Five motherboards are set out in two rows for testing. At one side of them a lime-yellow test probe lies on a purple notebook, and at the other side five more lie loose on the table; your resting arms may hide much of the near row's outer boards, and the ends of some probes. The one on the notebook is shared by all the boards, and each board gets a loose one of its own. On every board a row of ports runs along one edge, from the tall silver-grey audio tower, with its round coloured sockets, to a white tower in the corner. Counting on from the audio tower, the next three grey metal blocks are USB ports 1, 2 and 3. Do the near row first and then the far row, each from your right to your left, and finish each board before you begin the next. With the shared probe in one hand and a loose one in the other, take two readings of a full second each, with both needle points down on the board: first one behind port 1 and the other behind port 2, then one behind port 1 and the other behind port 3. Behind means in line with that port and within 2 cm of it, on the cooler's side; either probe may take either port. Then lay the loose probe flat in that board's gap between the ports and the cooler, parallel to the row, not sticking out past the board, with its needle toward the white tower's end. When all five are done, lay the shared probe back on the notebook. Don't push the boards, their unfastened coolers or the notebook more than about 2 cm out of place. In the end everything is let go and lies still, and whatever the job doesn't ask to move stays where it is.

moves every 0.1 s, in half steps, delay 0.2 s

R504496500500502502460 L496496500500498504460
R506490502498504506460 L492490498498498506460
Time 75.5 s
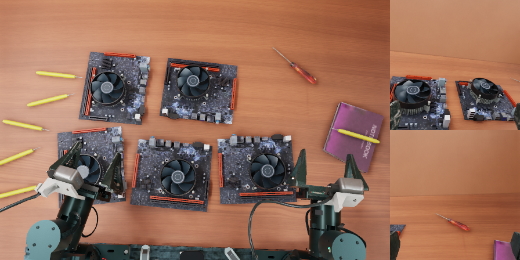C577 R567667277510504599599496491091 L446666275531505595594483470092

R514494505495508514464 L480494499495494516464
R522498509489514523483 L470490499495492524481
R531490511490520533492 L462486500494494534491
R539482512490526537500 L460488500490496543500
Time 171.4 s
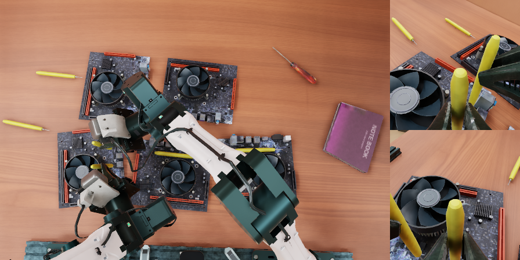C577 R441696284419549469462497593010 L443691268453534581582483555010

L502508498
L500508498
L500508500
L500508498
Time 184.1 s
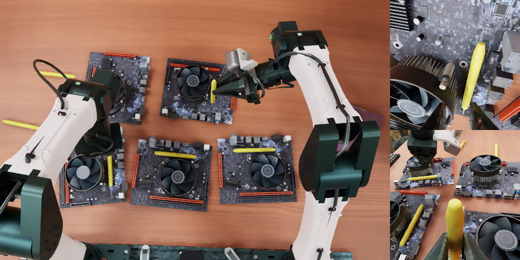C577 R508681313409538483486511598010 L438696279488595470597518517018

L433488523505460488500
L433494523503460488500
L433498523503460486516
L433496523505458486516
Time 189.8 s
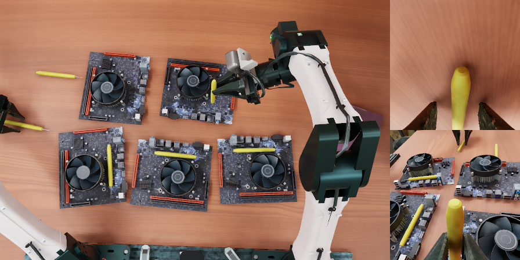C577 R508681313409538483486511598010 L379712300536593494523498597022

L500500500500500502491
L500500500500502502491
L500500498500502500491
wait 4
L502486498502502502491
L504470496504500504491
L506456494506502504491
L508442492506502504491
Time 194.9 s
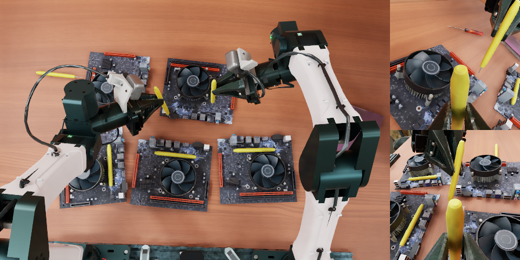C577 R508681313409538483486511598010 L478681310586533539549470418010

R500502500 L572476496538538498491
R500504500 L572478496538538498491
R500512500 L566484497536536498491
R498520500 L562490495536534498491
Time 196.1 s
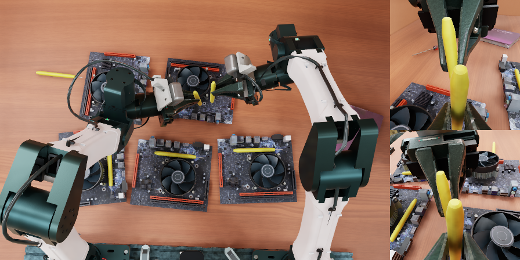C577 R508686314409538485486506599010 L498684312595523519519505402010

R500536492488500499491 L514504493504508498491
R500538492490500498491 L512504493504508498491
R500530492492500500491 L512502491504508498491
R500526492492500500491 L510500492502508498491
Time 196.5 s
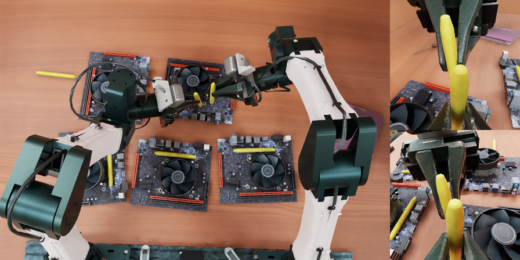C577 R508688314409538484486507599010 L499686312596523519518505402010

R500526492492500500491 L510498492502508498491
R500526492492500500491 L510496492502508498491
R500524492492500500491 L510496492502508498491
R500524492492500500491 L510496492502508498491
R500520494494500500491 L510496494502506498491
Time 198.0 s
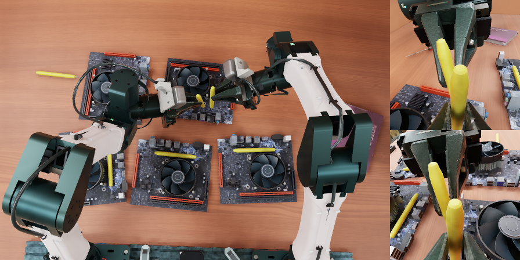C577 R508692313409538483486511598010 L500687311596521516515507401010

R496516496492500498491 L500514496494500502491
R496520498490500498491 L500516496494500502491
R498518498492500498491 L500514496
R498516500492500500491 L500516498494500502491
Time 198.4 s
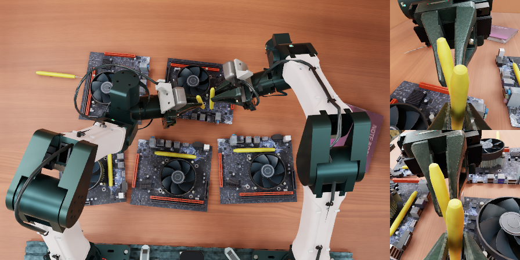C577 R508694313409538483486512598010 L500689311596522515514505401010

R500512500 L500516498494500502491
R498506500 L500512498
R498506500 L500508498
R498508500 L500506498
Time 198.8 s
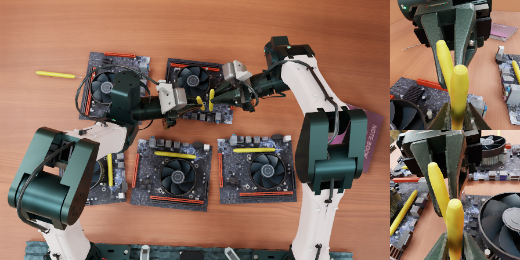C577 R508696312409536482486514598010 L500691311596523515514504401010

R500508500 L498506498
R500506500 L498506498
R500506500 L498504498
R500506502
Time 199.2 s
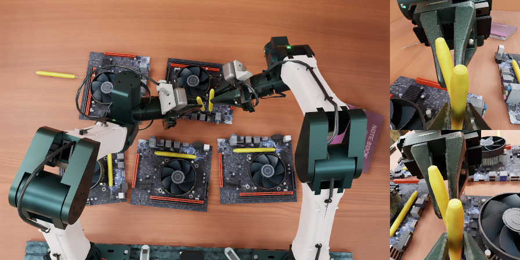C577 R508696312408535482486515598010 L500691311596523515514503401010

R500506502
R502506502
R502506502
R502506502
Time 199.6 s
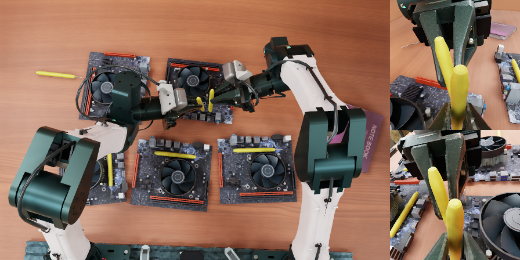C577 R508696312408535481486516598010 L500691311596523514514503401010

R502506502
R502506502
R502506500
R502504500
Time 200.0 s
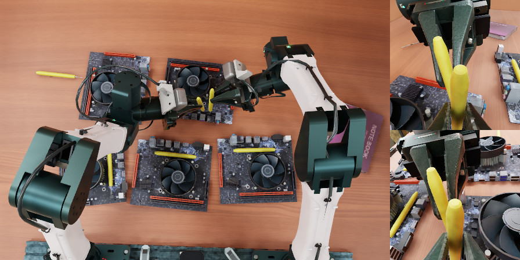C577 R508696312408535482486516598010 L500691311596523514514503401010

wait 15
L500460502510500496491
L500418506522500493491
L502422504520500493491
L502434504518500493491
L500464502510500496491
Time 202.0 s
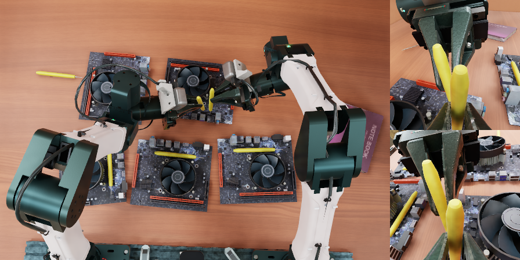C577 R508696313408536482486515598010 L500688311596522515514505401010

L500476502508500498491
L500478502508500498491
L502476502508500498491
L490482502506498498491
L478488505502494498491
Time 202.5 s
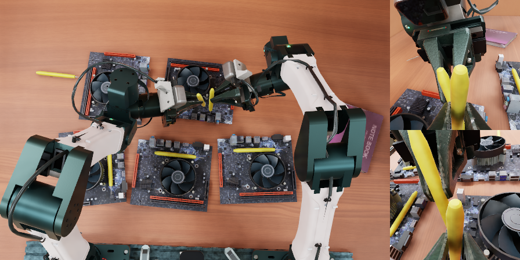C577 R508696313408536482486515598010 L501684311597521516514509401010

L474504501498494500491
L472512503494492500491
L476512503496494500491
L480510503496494500491
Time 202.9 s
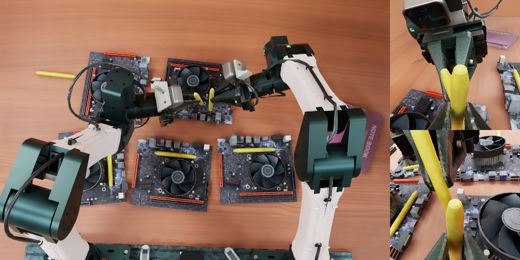C577 R508696313408536481486515598010 L498683311596520518516509402010

L486506503
L490510502496498500491
L494514502
L494518500494498502491
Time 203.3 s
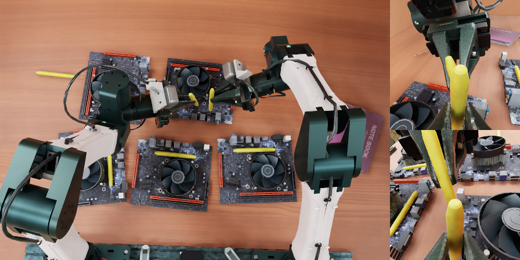C577 R508696313408536481486515598010 L496684311596521520518508402010

L494520500494498502491
L494518500
L496518500
L496518500
L494518500
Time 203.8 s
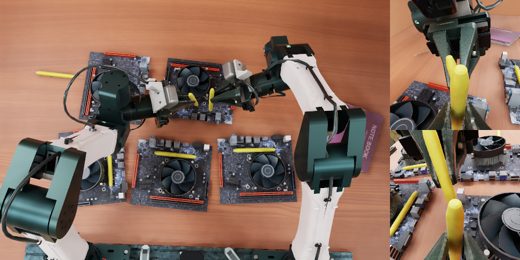C577 R508696313408536481486515598010 L496685311596521520519507402010

L494518500
L496516502
L496516502
L498514500
L498510502
L500506500
hold
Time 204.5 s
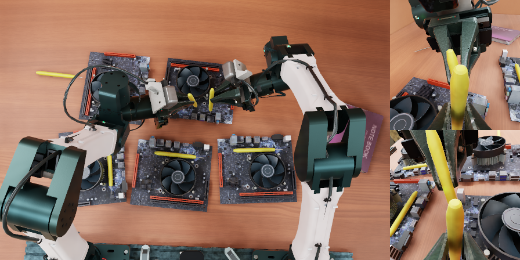C577 R508696313408536481486515598010 L495686311596522520519506402010

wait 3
L498506500498500500491
L496514502
L496514502
L498512500496500500491
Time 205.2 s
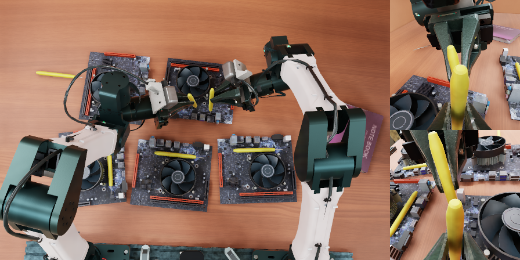C577 R508696313408536481486515598010 L495687311595522520519505402010

L500508500
L500510498498502500491
L500510498
L500508500498500500491
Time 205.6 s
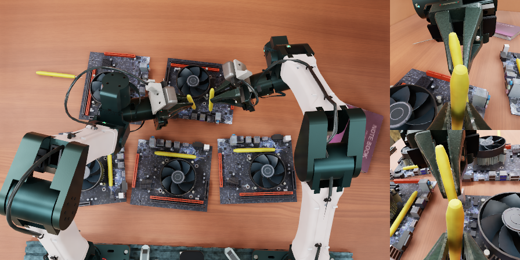C577 R508696313408536481486515598010 L495690311595524520520502402010

L500506500
L500506500
L500506498
L500506498
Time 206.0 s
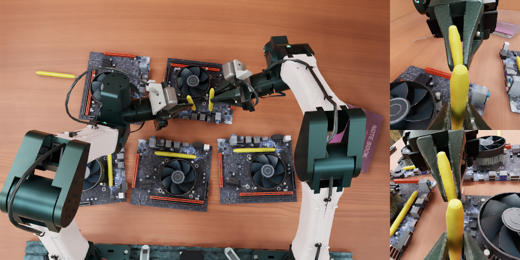C577 R508696313408536481486515598010 L495691311595524520520501402010

L500506498
L500506498
L500506498
L500506498
L500506498
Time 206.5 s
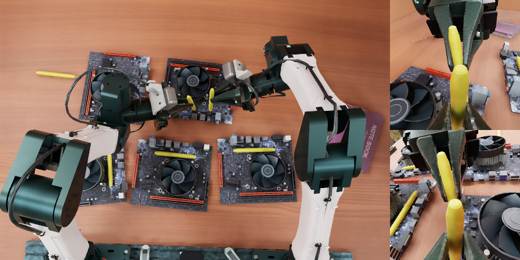C577 R508696313408536481486515598010 L495691311595524520520502402010

L500506498
L500504500
L500504500
L500504500
L500504500
L500504500
L500504500
L500504500
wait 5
R500462502510500500491 L500462504510500498491
R500422504522502501491 L500420506520500495491
R500424504520502501491 L500422506520500495491
R498428502518502503491 L500426506520500495491
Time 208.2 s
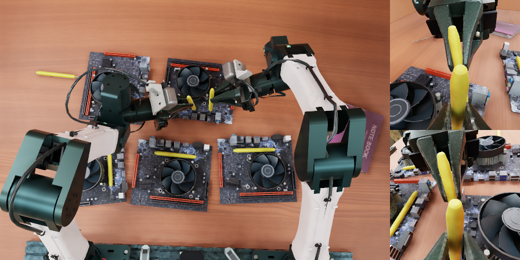C577 R508696313409536482486515598010 L495691311595524520520502402010

R492430502511502511491 L502434506520502495491
R490428502509504516491 L502440504518502495491
R490430506509504516491 L502438504520502495491
R490430504509504516491 L502438504520502495491
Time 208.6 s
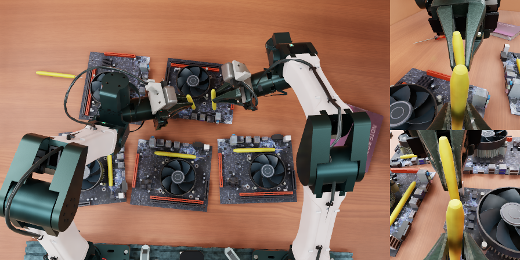C577 R510696313412544482485511598010 L494690311595524520520502402010

R490430504509504518491 L502436506518502495491
R488436505507504518491 L502442508514502497491
R488442507505504518491 L504450506510502502491
R490454508503502516491 L504448508508502506491
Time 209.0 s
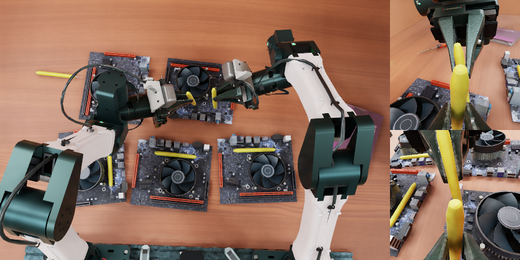C577 R510692313412544484486508599010 L494684312595522522521507402010

R493470516497502512491 L507440512515502511491
R493478526495504510491 L511436515521502517491
R490470549499506512491 L511450513523500527491
R491472559497510512491 L513464511524502533491
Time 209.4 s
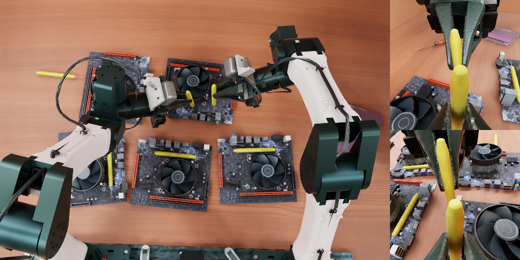C577 R509686314410542485486506599010 L494680311594528520520502402010

R490480573497512514491 L515474513526502539491
R490492577493512514491 L515478519528502541491
R490504585491514516491 L515480521528502545491
R490512587491514516491 L515482523528502547491
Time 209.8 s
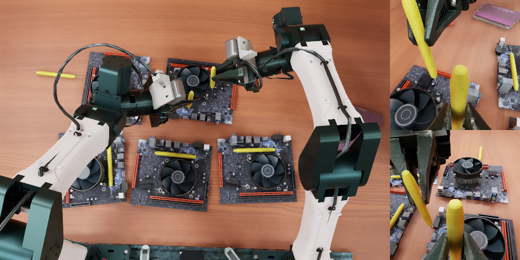C577 R508679323409540491490501600010 L495678309587545519519504402010

R492520584489514515491 L515484523528502549491
R494524582489514515491 L513488525526502549491
R494532582489514515491 L511492523522502549491
R496540580487514515491 L509498526520500549491
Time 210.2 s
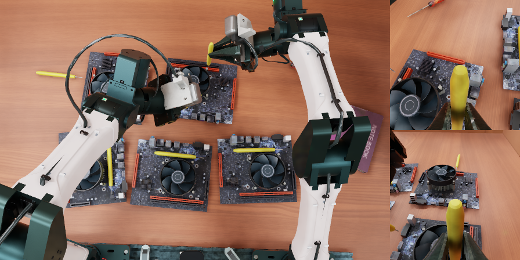C577 R506677337407536500498495600010 L497679309573566519514513402010

R496548576483512515491 L509508524519500551491
R498554574483512515491 L509520524515498553491
R499554566485510515491 L507524522513498553491
R499552556483508513491 L507522524513498553491
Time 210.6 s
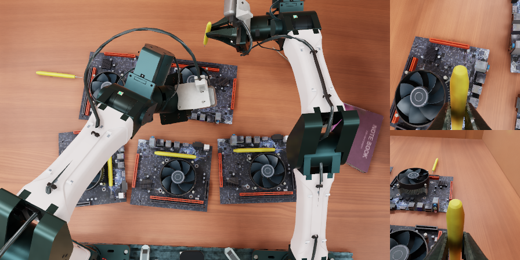C577 R505679352405531508506490599010 L499678309554581522508521403010

R500518538487506511491 L505518524513498551491
R501488526495504510491 L507518524513498551491
R503486514498500508491 L507518522513498551491
R502496508496498506491 L507518522513498553491
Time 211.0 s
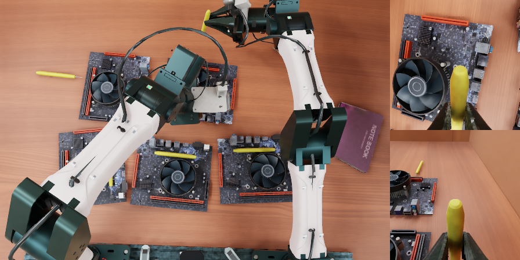C577 R504682361405527513512492599010 L501681309530593523501524403010

R502508504 L507518520513496553491
R502530502494498504491 L507516522513496551491
R504544500492498502491 L507518522512494549491
R504548498488498503491 L507520524514494547491
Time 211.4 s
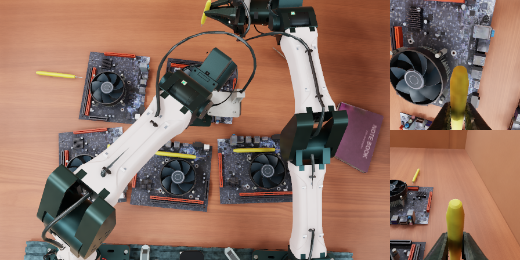C577 R504675362404525515513489599010 L502684308504597524492524403010

R504536498492498502491 L507532524512494541491
R502530500494498502491 L505538522510496534491
R500518500 L505534520507496524491
R500506500 L505528518507496516491
